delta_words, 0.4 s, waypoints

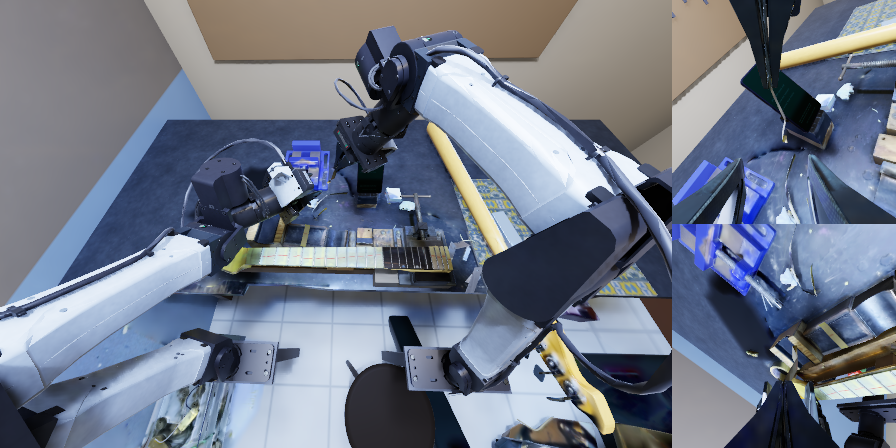R 2 339 339, -52 84 16, 47 44 -76, 3. L -62 371 312, 74 26 62, 50 42 -76, 41. Camera 570, -2 87 50, 100 2 0

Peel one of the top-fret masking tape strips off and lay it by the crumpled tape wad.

R left 6 near 3 tipnear 1 ccw 2 tipleft 1 close 3 L right 3 up 7 away 1 tipaway 2 cw 1 tipright 1 close 1
